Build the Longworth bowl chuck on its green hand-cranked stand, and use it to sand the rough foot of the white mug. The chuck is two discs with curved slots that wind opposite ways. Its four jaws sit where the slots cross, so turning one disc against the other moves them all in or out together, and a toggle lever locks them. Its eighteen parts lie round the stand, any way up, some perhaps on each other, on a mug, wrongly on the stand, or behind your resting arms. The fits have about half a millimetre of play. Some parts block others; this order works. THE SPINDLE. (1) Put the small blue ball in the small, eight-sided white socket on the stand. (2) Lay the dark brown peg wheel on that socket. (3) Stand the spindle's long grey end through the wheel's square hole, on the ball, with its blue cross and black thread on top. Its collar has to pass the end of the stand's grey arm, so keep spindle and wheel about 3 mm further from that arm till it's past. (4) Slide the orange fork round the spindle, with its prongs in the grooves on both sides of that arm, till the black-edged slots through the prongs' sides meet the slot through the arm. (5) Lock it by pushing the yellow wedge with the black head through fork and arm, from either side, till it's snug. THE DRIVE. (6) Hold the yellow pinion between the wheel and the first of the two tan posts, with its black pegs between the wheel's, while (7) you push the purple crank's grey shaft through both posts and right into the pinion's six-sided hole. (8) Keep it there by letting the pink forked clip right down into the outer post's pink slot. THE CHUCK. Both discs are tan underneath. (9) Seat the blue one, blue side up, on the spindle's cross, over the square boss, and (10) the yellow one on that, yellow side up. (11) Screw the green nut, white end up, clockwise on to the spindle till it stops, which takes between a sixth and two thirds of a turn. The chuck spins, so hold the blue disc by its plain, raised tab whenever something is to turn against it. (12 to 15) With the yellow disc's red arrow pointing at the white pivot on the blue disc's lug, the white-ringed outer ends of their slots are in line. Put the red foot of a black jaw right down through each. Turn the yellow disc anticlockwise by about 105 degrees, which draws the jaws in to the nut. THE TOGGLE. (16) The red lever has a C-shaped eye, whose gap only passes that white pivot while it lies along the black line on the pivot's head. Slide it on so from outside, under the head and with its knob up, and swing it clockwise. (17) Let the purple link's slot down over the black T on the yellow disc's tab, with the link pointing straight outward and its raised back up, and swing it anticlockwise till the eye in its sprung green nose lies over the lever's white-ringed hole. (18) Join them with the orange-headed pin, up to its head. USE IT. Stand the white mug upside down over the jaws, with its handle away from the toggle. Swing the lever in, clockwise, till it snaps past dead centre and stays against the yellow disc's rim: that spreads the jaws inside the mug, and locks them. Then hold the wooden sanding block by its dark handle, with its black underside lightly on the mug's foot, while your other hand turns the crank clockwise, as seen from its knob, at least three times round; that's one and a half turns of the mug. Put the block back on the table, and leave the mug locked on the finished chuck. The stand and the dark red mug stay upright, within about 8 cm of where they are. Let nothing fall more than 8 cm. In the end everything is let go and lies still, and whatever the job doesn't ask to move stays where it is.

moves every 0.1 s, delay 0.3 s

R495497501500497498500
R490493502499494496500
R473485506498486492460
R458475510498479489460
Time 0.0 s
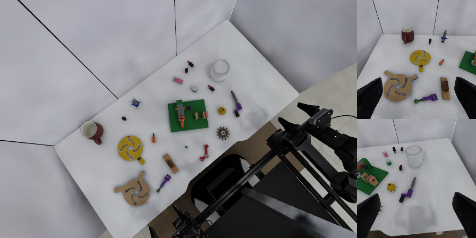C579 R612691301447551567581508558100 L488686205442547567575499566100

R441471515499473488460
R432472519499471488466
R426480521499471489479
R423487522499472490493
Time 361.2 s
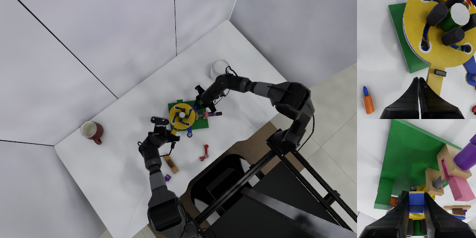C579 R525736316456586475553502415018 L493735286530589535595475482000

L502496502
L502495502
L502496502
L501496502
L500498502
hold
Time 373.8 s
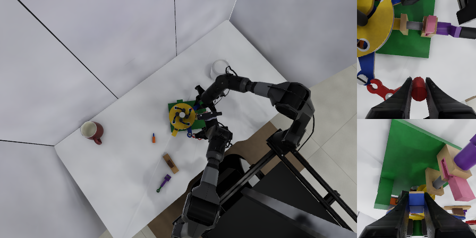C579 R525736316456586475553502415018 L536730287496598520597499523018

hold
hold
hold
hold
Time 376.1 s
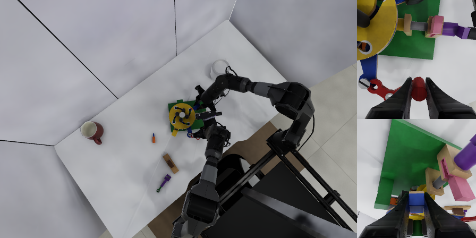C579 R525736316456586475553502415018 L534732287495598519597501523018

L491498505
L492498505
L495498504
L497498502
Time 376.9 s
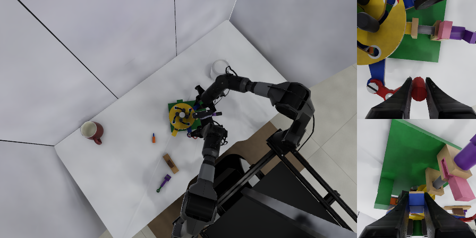C579 R525736316456586475553502415018 L531732288494598518597501523018

hold
hold
hold
hold
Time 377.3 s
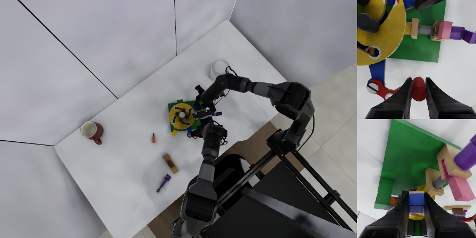C579 R525736316456586475553502415018 L531732288495598518597501523018

hold
L500499500501503500490
L500499498501506500490
L501499494501513500490
L502499491501520500490
L502499488501524500490
L502500486501526500490
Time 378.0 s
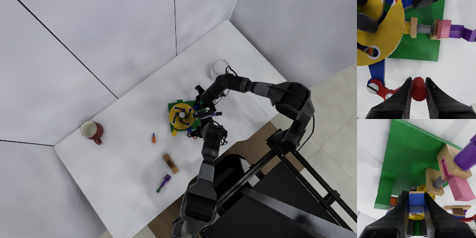C579 R525736316456586475552502415018 L532732287496598517598501517018

L501500486502527500490
L500500485502527500490
L499500485502527500490
L498500485501527500490
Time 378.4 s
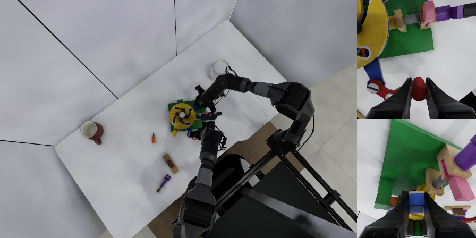C579 R525736316456586475552502415018 L532732282502598517599500486018

L496500485501527501490
L495500485501527501490
L494500485501527500490
L493500486501527500490
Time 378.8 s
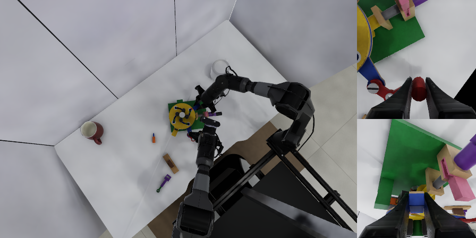C579 R525736316456586475552502415018 L532732278507599516591500459018

L492500486501526500490
L491500486501527500490
L491500487501526500490
L491500488501525500490
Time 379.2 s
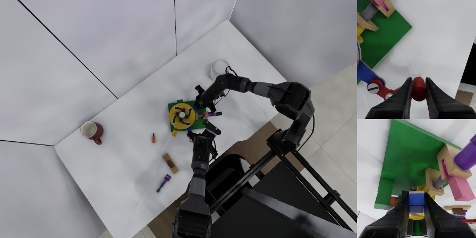C579 R525736316456586475552502415018 L529732273511599513575500434018

L492500490501519500490
L494500492501514500490
L497500495501507500490
L499500497500503500490
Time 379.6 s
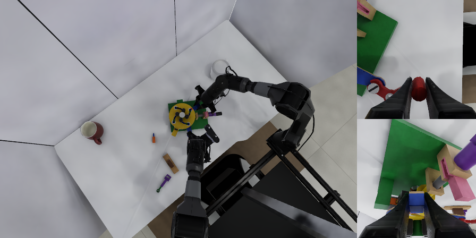C579 R525736316456586475552502415018 L526732269515598509553500415018

L501500497
L501500498
L501500498
L501499498
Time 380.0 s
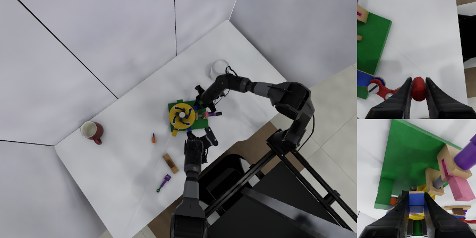C579 R525736316456586475552502415018 L525732269515598509547500412018

L501499498
L501500498
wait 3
L500500499500500499516
L500500499500500499516
L500500499500500500511
hold
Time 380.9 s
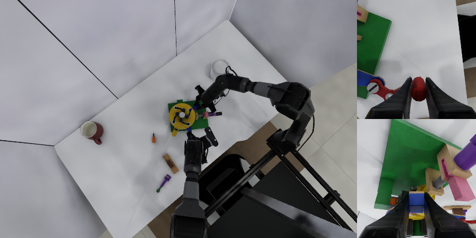C579 R525736316456586475552502415018 L525732268516598509548501412021

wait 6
L499497500
L499493499
L497482498
L496472497
L493468496
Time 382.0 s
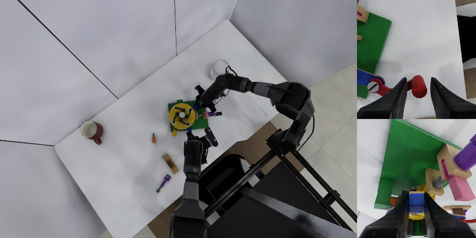C579 R525736316456586475552502415018 L525731268516598510548501412032

L491468496
L485480494499497500500
L480490492499497500500
L469503487499495500494
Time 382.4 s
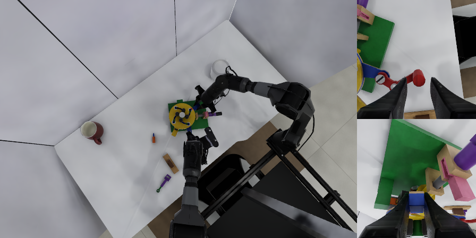C579 R525736316456586475552502415018 L524723268516598510547502412032

L461512481498494500494
L453520472498491500500
L448523469499489500500
L448524461500488500500
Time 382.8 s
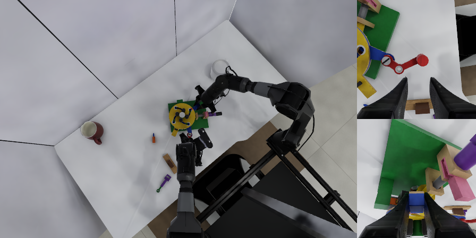C579 R525736316456586475552502415018 L514723264515599509552500415027

L449525456501488500500
L456526449501487500500
L460526446501486500500
L470525443500486501500
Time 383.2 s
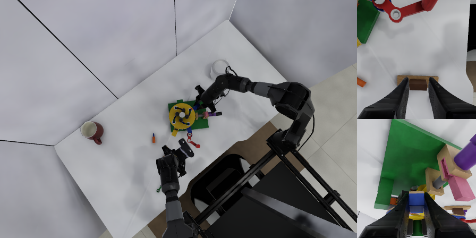C579 R525736316456586475552502415018 L497731250513599509564499423027

L476524442500486501500
L485518454500489501500
L492513467500493500500
L497506484501496500500
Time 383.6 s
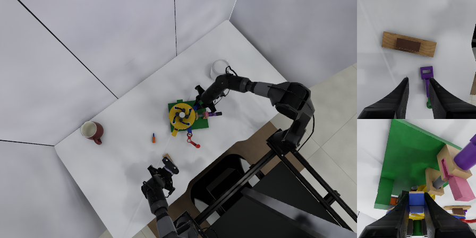C579 R525736316456586475552502415018 L485740231511599510576499435027

L499502494
hold
hold
hold
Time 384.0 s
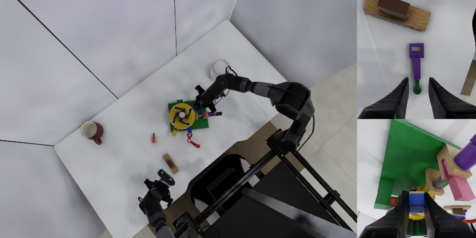C579 R525736316456586475552502415018 L483743222509599511579499439027

hold
L502506502
L502513503
L502519503
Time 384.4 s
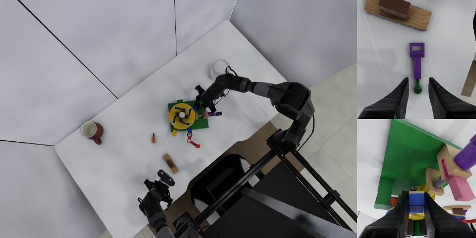C579 R525736316456586475552502415018 L483743223509599511580499440027

L503520502
L504518502
L503515502
L503513502
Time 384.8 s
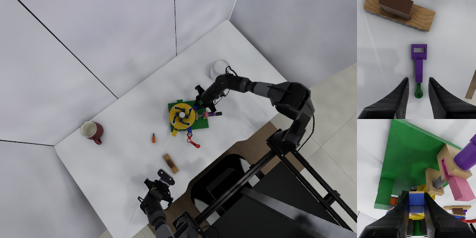C579 R525736316456586475552502415018 L483747223509599513581500441027

L503511501
L504511500
L504512500
L503511500
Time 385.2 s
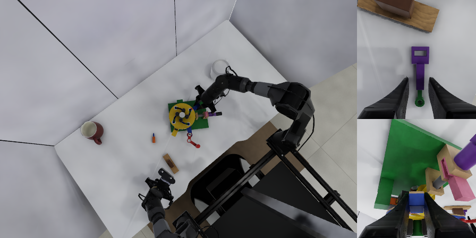C579 R525736316456586475552502415018 L483751224508599513581501441027

L503508499
L503505499
L503504499
L503504499
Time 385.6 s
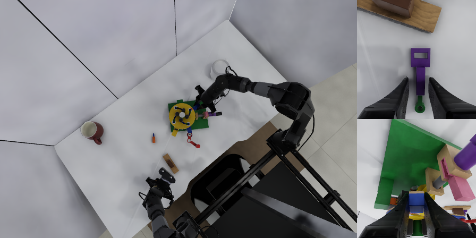C579 R525736316456586475552502415018 L484753224508599513581501441027

L503504499
L502502499
hold
hold
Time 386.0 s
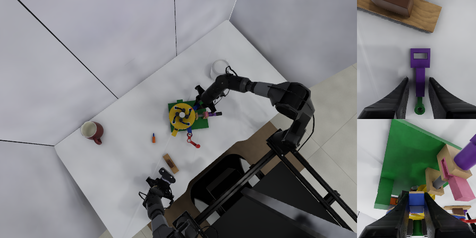C579 R525736316456586475552502415018 L484754224509599512580500441027

hold
L500500500500500500474
L500500500500500500474
L500500500500500501488
L500500500500500500490
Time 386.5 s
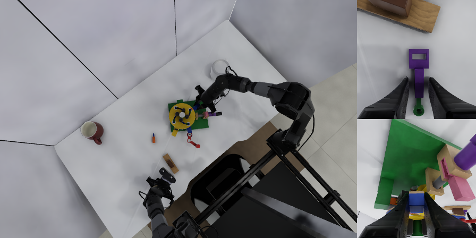C579 R525736316456586475552502415018 L484754224509599512580500440013

L500500500500500500490
L500500499500500500490
hold
hold
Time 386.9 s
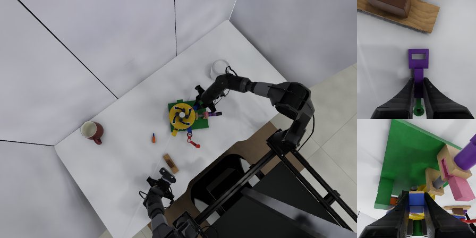C579 R525736316456586475552502415018 L484754224509599512580500440011

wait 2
L500496500
L500492500
L499484502
L499476503
L497474509501500501490
L494475515
L492475526503499501490
L491474535504498502490
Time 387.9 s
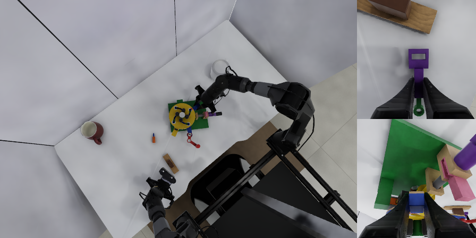C579 R525736316456586475552502415018 L484749224509599512580500441011

L491467547506497502490
L492462555506496502490
L497457561506495501490
L503457562505494500490
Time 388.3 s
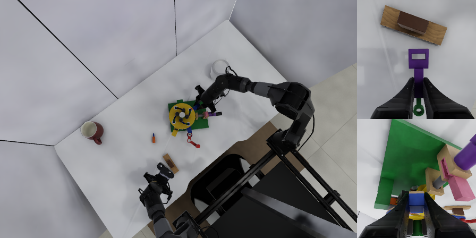C579 R525736316456586475552502415018 L482742234507599516582503442011

L512462563502492498490
L519466563500491497490
L526476558497490496490
L531484554494490496490
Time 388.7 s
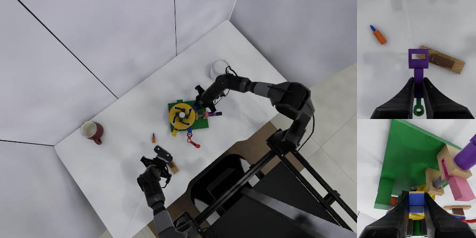C579 R525736316456586475552502415018 L481729255505597523585508447011

L530492542494490497490
L527496533494491498490
L519502522496494500490
L513506516497496500490
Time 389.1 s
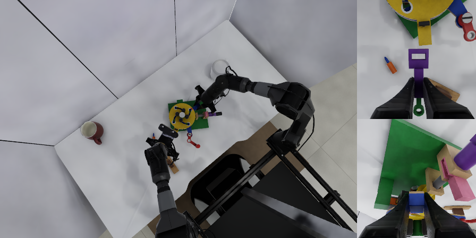C579 R525736316456586475552502415018 L490724274507598518590502456011

L507507509
L504506506
L501501505
L501498504
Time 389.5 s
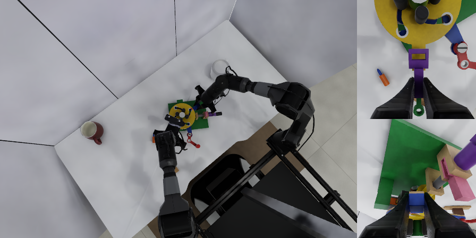C579 R525736316456586475552502415018 L496727279507599514592499461011

L500497504
L500497504
L500497505
L500497505
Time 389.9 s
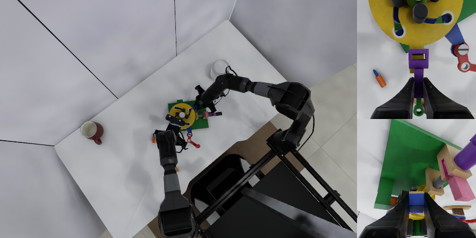C579 R525736316456586475552502415018 L496729279507599512592498461011

L500497504
L500497504
L500497503
L500498502
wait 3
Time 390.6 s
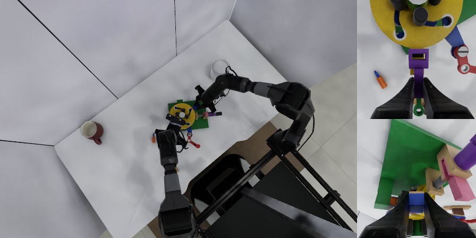C579 R525736316456586475552502415018 L496728279507599514592499461011

L500500500
L499501500
L499502500
L498504499
L498504499
L498505498
L498505497
L498505496
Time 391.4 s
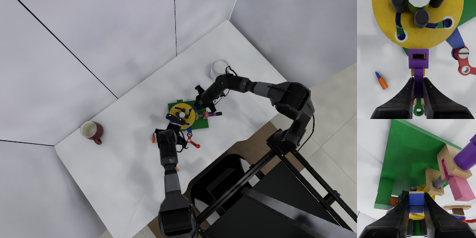C579 R525736316456586475552502415018 L496728280506599515592500461011

L498505496
L498505496
L499504496
L499503497
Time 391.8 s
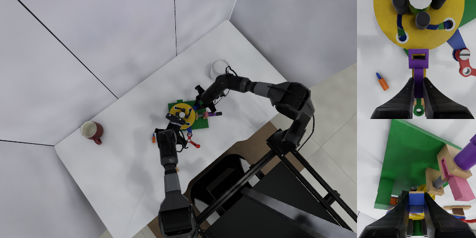C579 R525736316456586475552502415018 L496728280506599515592500462011

L499501498
hold
hold
hold
